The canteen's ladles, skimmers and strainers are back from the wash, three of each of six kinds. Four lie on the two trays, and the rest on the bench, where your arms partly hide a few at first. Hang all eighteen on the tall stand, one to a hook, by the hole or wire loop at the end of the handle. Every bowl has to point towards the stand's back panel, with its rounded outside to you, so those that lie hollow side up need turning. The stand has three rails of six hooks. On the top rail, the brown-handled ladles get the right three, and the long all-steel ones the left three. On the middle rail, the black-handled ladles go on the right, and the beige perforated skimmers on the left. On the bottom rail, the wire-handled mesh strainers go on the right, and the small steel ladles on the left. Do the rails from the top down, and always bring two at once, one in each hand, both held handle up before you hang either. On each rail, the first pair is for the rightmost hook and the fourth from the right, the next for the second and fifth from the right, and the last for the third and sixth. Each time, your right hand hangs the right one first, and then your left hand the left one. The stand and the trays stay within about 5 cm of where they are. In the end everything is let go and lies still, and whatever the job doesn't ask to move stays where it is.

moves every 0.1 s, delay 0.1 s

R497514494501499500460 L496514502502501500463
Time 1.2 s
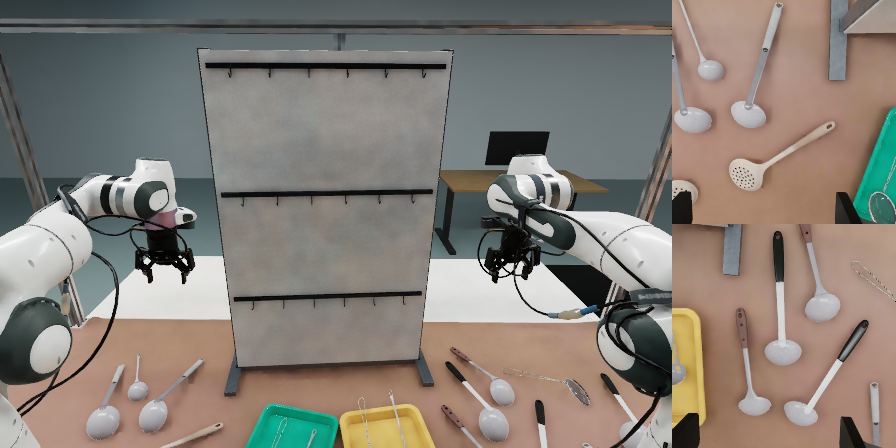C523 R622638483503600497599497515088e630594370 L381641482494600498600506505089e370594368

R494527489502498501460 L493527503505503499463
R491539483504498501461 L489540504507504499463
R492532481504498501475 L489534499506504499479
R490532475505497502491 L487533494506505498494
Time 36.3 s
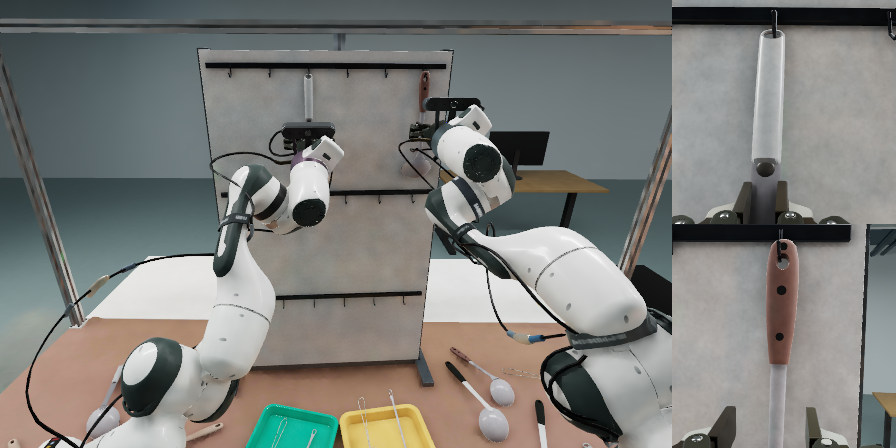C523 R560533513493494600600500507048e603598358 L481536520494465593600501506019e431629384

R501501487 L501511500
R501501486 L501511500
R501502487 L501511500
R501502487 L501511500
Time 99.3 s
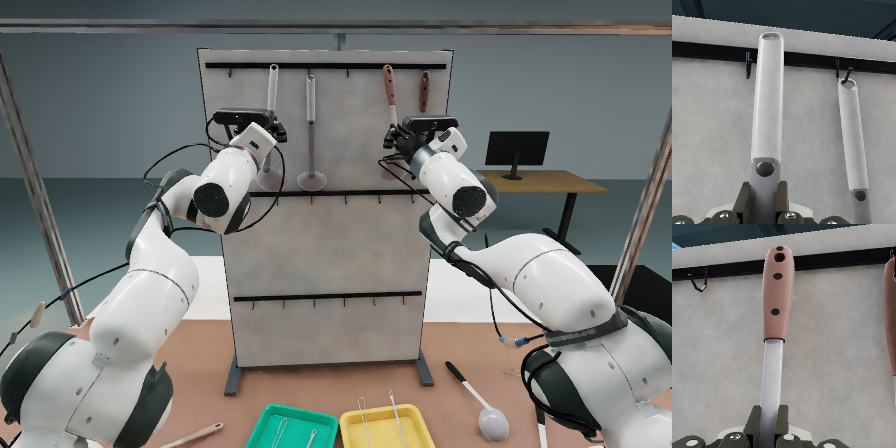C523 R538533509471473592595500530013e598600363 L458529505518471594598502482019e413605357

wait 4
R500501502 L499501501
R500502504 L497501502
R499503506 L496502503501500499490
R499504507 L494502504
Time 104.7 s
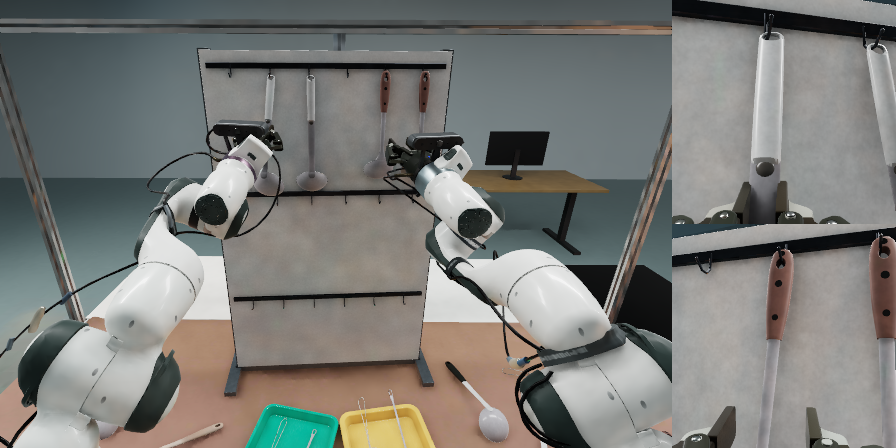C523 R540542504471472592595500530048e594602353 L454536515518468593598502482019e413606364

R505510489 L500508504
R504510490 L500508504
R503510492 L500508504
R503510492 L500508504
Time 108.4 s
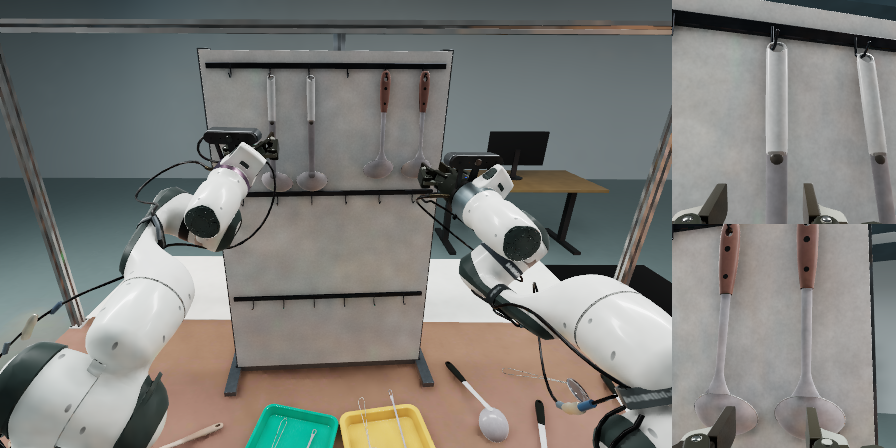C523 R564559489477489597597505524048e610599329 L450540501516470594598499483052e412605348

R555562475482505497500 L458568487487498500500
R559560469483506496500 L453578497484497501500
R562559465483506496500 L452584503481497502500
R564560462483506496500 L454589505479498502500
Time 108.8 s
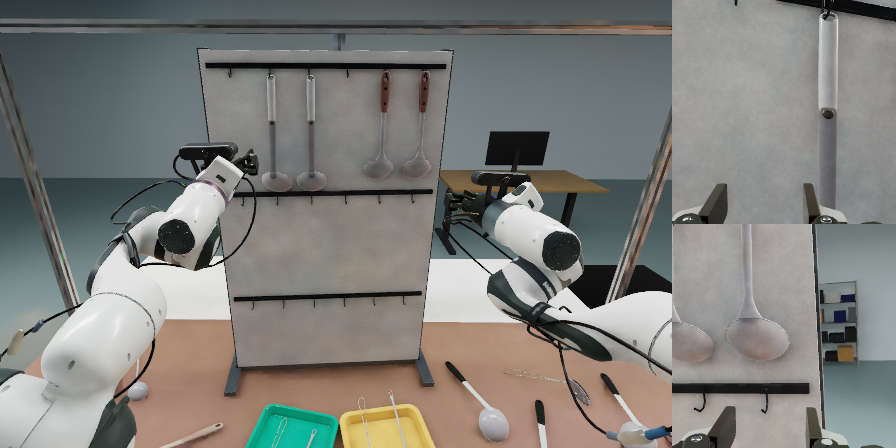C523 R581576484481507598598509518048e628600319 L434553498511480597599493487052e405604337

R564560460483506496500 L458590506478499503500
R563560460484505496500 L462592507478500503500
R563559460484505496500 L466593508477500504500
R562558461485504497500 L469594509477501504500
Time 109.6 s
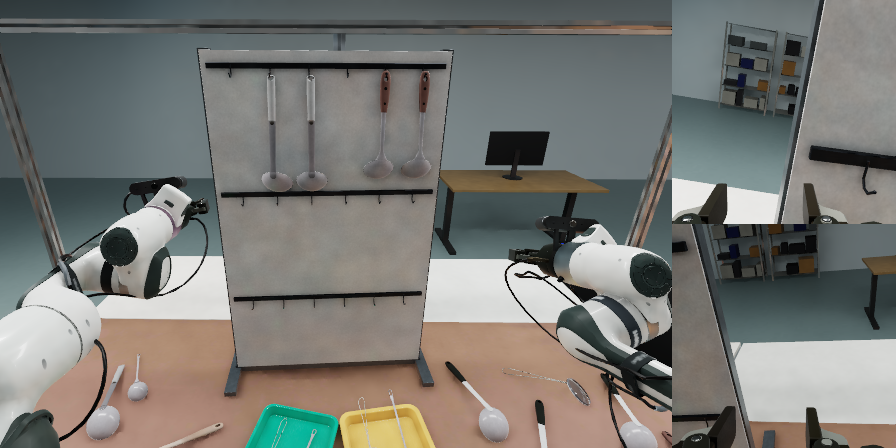C523 R621610466492540591599509504048e652617297 L398589498500515599599484502052e389601326

R560551462487503498500 L477594512477504505500
R561551462487503498500 L479594513478505505500
R562550462488504498500 L479594514478505505500
R564549463488504498500 L480593514477505505500
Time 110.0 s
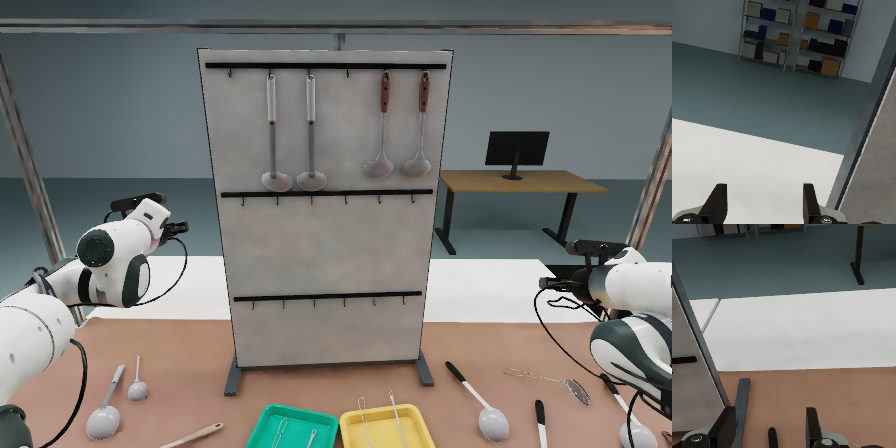C523 R639627457494553584600510500048e656628289 L381608499497533594598482510052e382599326

R566548463489505497500 L480593514477506505500
R568548463489505496500 L480591514477506505500
R569548463490506496500 L480590514478506504500
R570548464491506496500 L480591515477506504500
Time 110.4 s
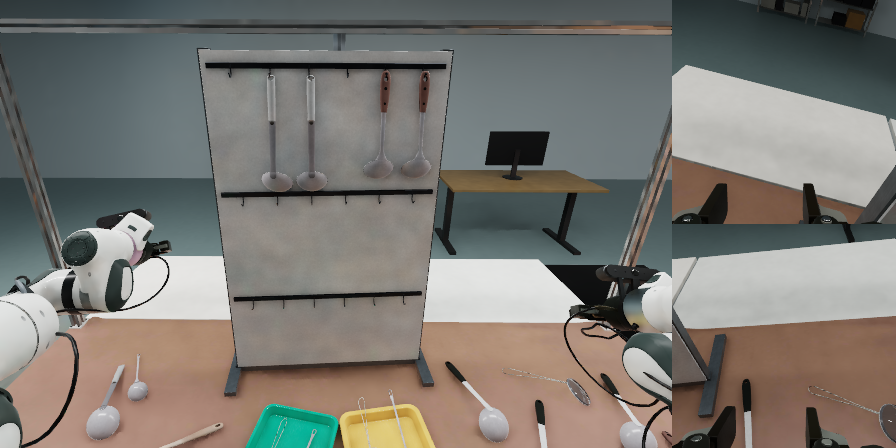C523 R657644448496564577599510497048e655636283 L366626499494550586597482517052e377598329

R571548464491506495500 L480591515477507504500
R572548464491506495500 L480590515477507504500
R572547464491506495500 L480588516478507503500
R572547464492506495500 L480587517478507503500
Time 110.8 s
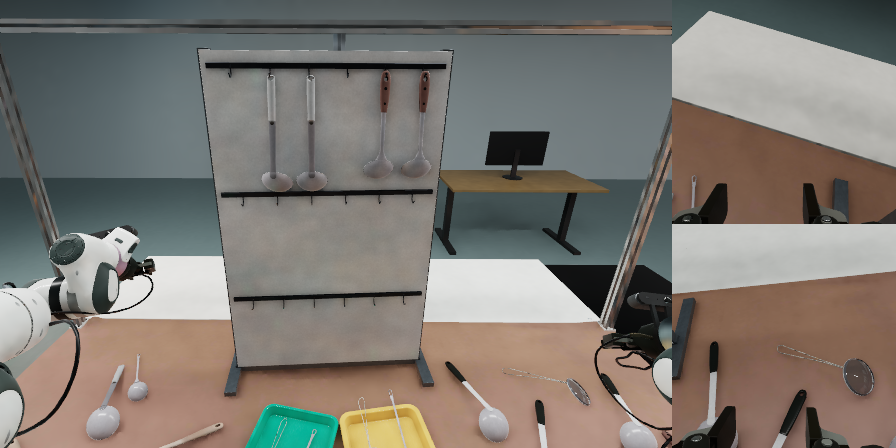C523 R676660439498571570599509493048e650641279 L350646499492565575596483524052e373595337

R573547465492506494500 L479586519477508503500
R574549465492506494500 L477586519477508503500
R575550465491506494500e492494501 L475586520477507503500
R577552465490506495500e497487505 L473587520477507502500
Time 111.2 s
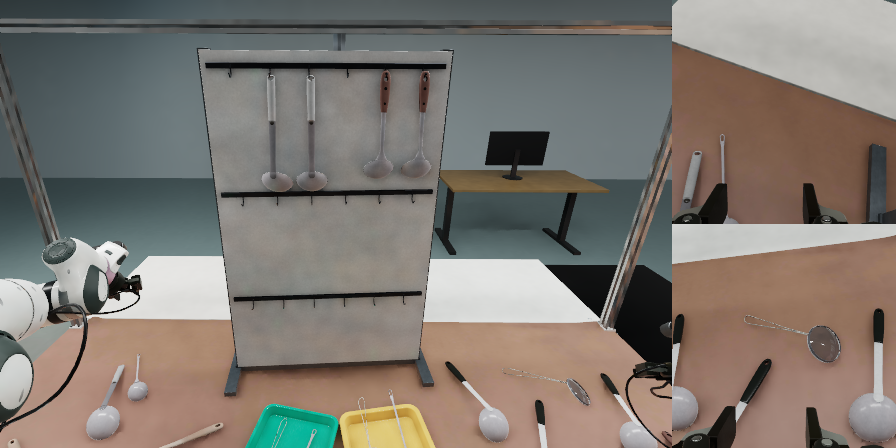C523 R693675430500574567599508491048e646644278 L337664500493578562594485530052e369593348

R581552465489506495500 L472588520477507502500
R585551465489506494500 L472588519477508502500
R588551465489506493500 L471588519477508502500
R588551466489506493500 L473590519477508502500
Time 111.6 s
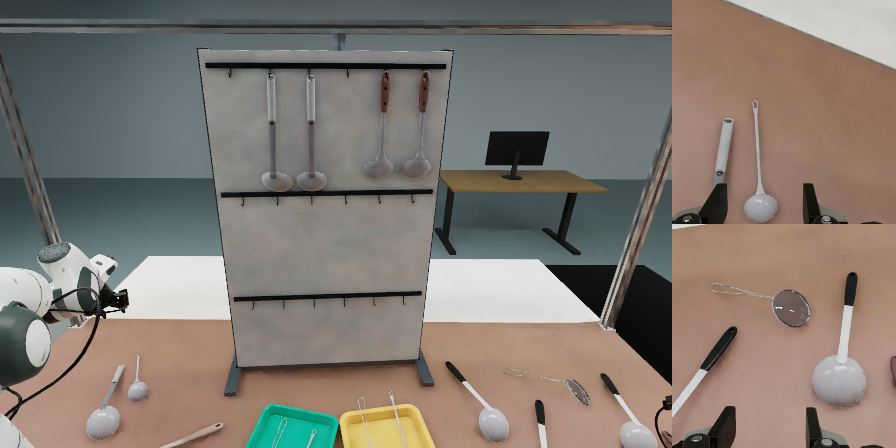C523 R711691421500578563599509489048e648643278 L321682500492588547593489536052e364594363

R587551468489505493500 L474591520477508501500
R585553471489505493500 L477593521479509501500
R584555474488505493500 L480595521480509501500
R578557481489504493500 L486596521482510501500
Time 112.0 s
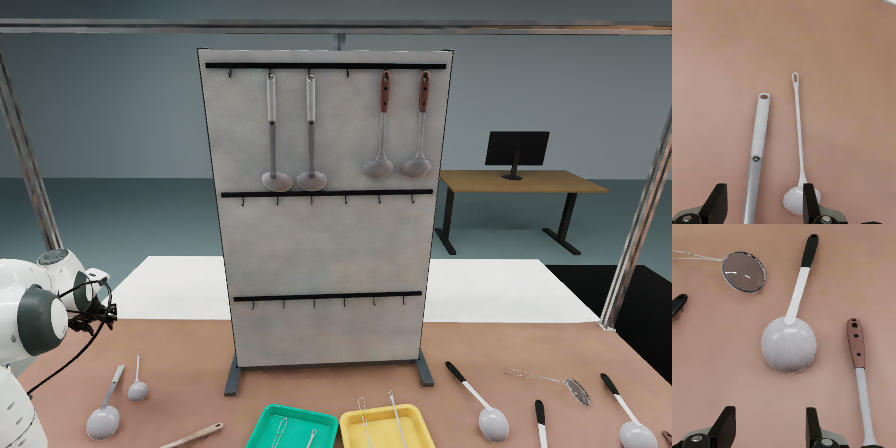C523 R730709413502581558599508486048e656640282 L307700502492595532591494541052e359597380

R573557486489504493500 L491596521483510500500
R562558497491503493500e551483537 L500595522486511500500
R553557505492503493500 L506595522488512500500
R541538503492503493500 L514577519491512500500
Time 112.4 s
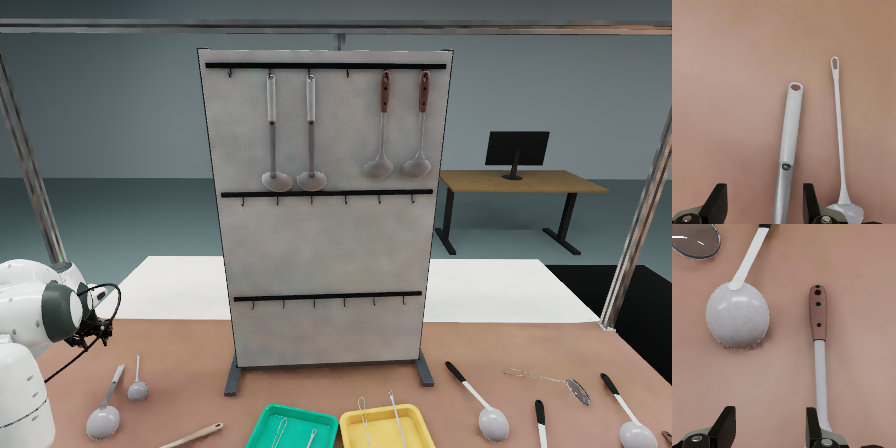C523 R743728414502583555598508484048e670639289 L298719505492597521590498543052e353604394

R532517497493502493500 L520558516494512500500
R527499491494503493500 L523541514496512500500
R525491486495504492500 L526531511497512500500
R522491485495504493500 L527529509497512500500
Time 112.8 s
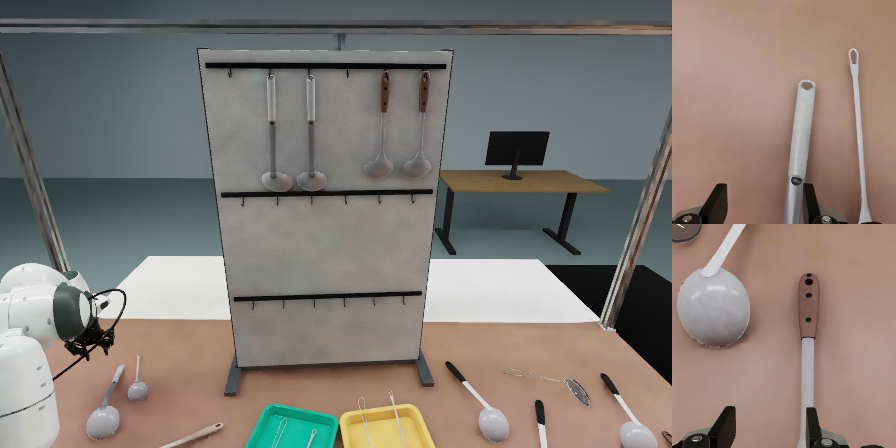C523 R746735416502584554599507486048e677639294 L296726507492598519590499544052e351609401

R521491486495504493500 L528531508496512500500
R517492488496504495500 L526530507497511499500
R511493492497503496500 L519524505497508500500
R505496496 L509514504499504500500
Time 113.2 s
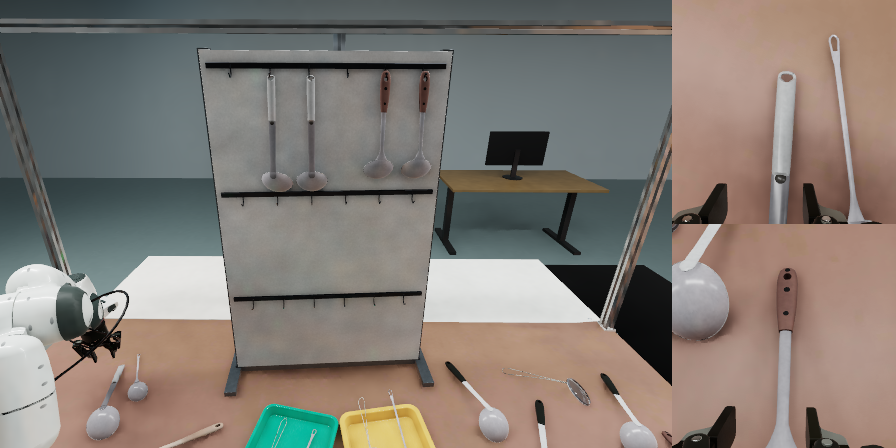C523 R751733413508586550598501482048e676636295 L303733508495598516594499535052e351610403

L501503502
R498500501 L497496501
R497501502 L496493500
R497501502 L497494499
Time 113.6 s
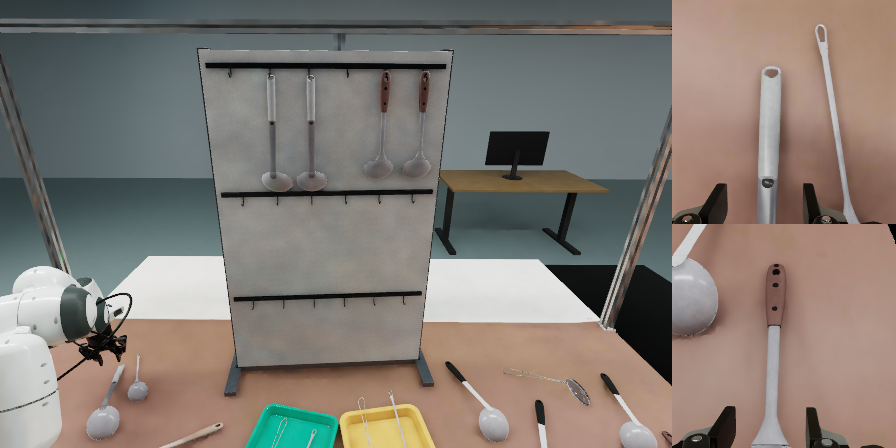C523 R752733412510587549598499481048e676635295 L303734509494598517594500533052e351612405

R497501502 L498496497
R497501502 L499498496
R497501502 L500498496
R498501502 L501498496
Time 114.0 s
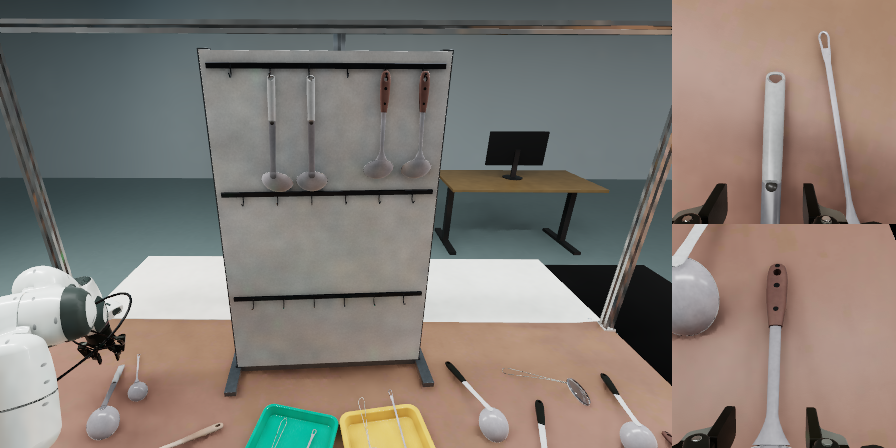C523 R751733412510587549598499482048e676635295 L302734509494598517594500534052e351612405

R499500501 L502498497
R499500501 L503498497
L503498497
L503499497
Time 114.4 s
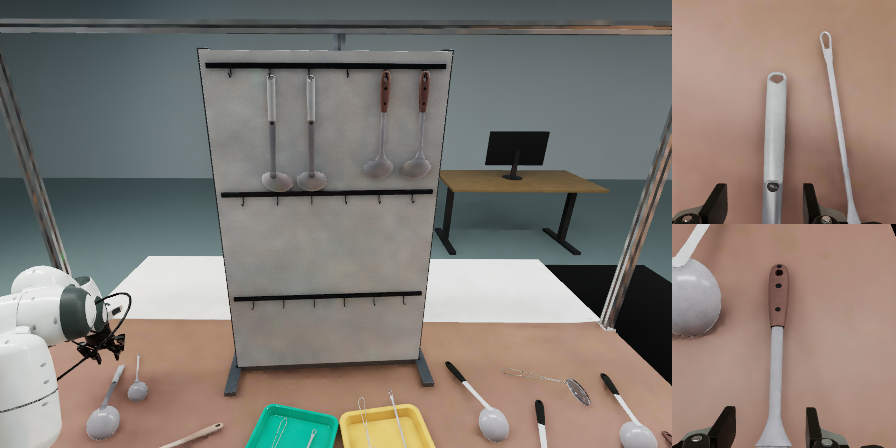C523 R751733413510587549598500482048e676635295 L302734509494598517594500534052e351612405

L503499497
L502500497
L502500498
L502501498
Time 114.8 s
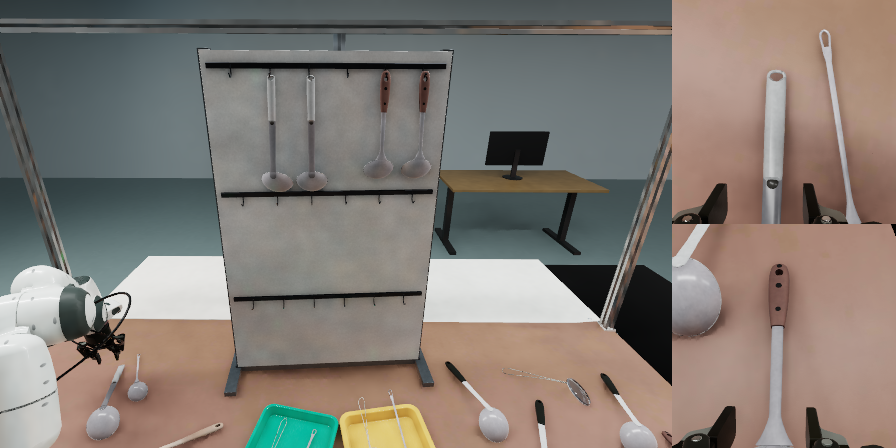C523 R751733412510587549598500482048e676635295 L303733509494598516594500534052e351611404

hold
hold
hold
hold
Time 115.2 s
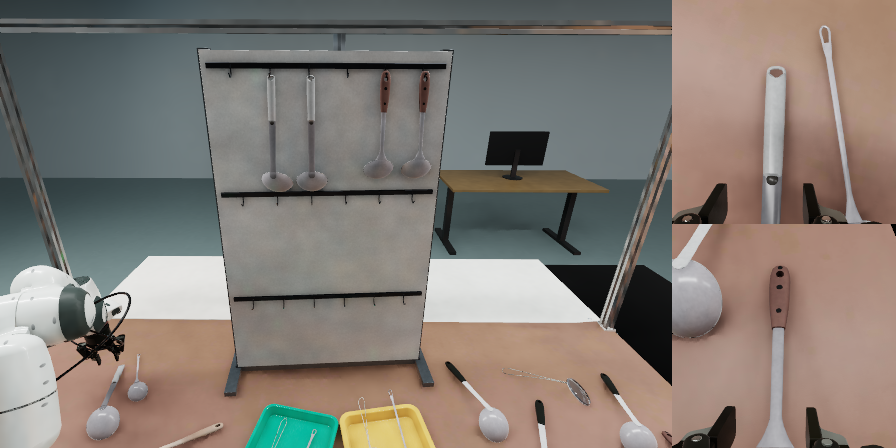C523 R751733413509586550598500482048e676635295 L303734508495599516594500534052e351611404

hold
hold
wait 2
R502514507 L499514504
R503527514499499500500 L498529506501501501500
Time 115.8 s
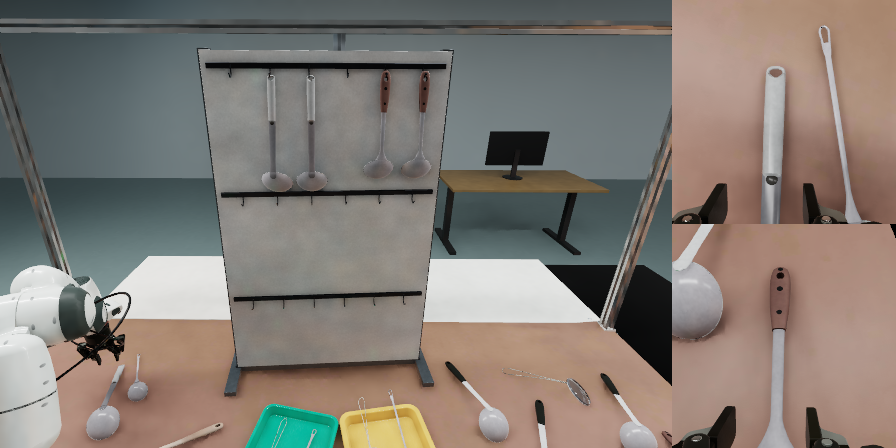C523 R751733413509586550598500482048e677636295 L303734508495599516594500534052e351611404

R503527516 L497531507
R505531522 L495542510
R509530523499499500500 L494546512
R512527521 L493544513
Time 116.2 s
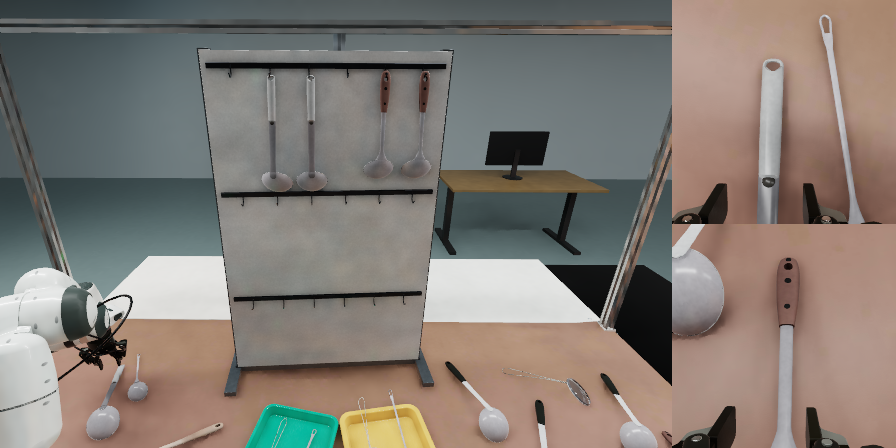C523 R749742417508586550599500483048e682638299 L304741508494599516594500533052e350614407

R513525519 L492541514
R513520517 L492535516
R513517514 L491529517
R513510510 L492522516
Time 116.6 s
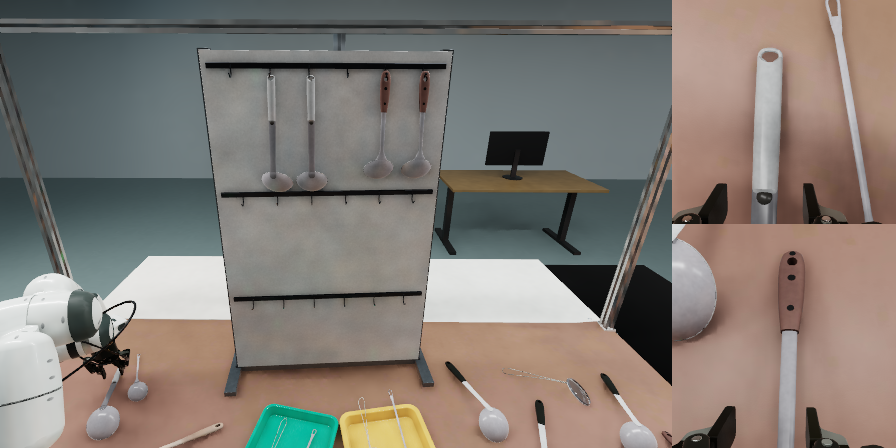C523 R749750422507587549599501485048e688641303 L304750508493599515594501533052e349618411

R513508508 L492520515
R513506507 L492519514
R513507507 L492519514
R512507507 L492519513
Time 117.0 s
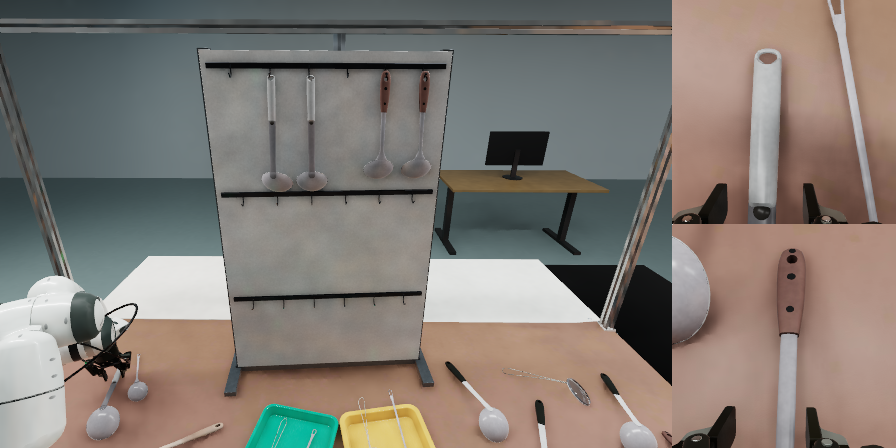C523 R750753423507587550599501484048e691643305 L303753509493599515594501533052e348620413

R512507507 L492520513
R513507508 L493520514
R513505507 L493518513
R513502505 L493516513
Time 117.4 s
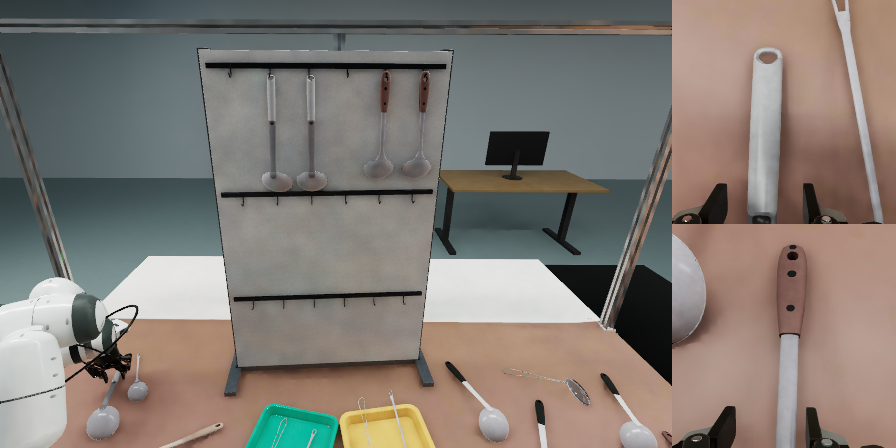C523 R750755425507587550599501485048e692644306 L303756509493599515595502533052e348621414

R513500504 L493513512
R513498503 L494511512
R512498502 L494510512
R512498502 L494510511
